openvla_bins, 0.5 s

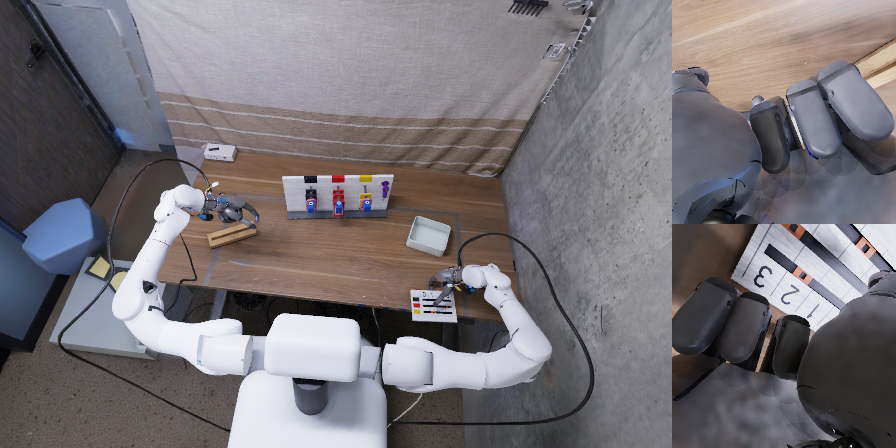R 391 287 1441, -26 84 48, -14 46 -88, 77, tips -31 -121 241, -31 -207 240, -4 -138 138, 19 -142 130, 32 -145 124. L -298 0 1331, 55 77 33, -3 -37 93, 52, tips -54 137 231, -52 198 232, -18 138 131, 4 142 127, 23 144 123. Camera 1394, 2 -54 -84

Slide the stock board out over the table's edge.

128 130 127 128 128 128 213 128 128 128 128 128 128 128 128 128 128 128 128 128 128 128 128 128 128 128 128 128 148 128 128 128 128 129 128 128 128 128 128 128 128 128 128 128
